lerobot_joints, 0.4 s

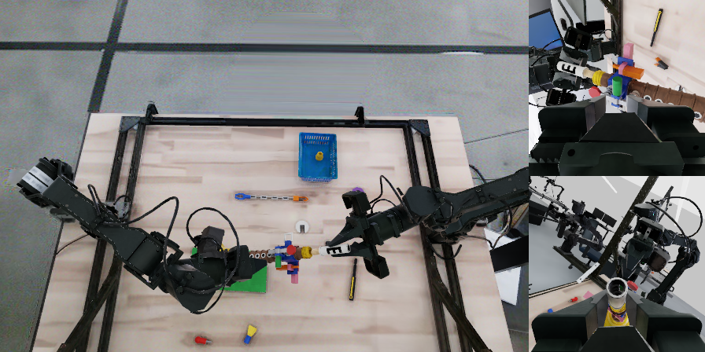R joints 11 60 24 37 -14 149, -110 -120 282, -43 90 4, 78 35 52, 18. L joints -33 91 74 -21 -41 -109, -143 39 272, 22 -86 -46, 2 47 -88, 22. Camera -296 25 1045, 42 0 -91, 1 -100 0
{"right_j1.pos": 11.4, "right_j2.pos": 59.9, "right_j3.pos": 24.2, "right_j4.pos": 37.3, "right_j5.pos": -14.5, "right_j6.pos": 149.3, "right_grip.pos": 22, "left_j1.pos": -32.7, "left_j2.pos": 90.7, "left_j3.pos": 74.2, "left_j4.pos": -21.4, "left_j5.pos": -40.7, "left_j6.pos": -108.7, "left_grip.pos": 28}

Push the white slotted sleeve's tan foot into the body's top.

{"right_j1.pos": 10.4, "right_j2.pos": 62.2, "right_j3.pos": 24.6, "right_j4.pos": 39.0, "right_j5.pos": -16.3, "right_j6.pos": 148.7, "right_grip.pos": 0, "left_j1.pos": -32.7, "left_j2.pos": 90.7, "left_j3.pos": 74.2, "left_j4.pos": -21.4, "left_j5.pos": -40.7, "left_j6.pos": -108.7, "left_grip.pos": 29}
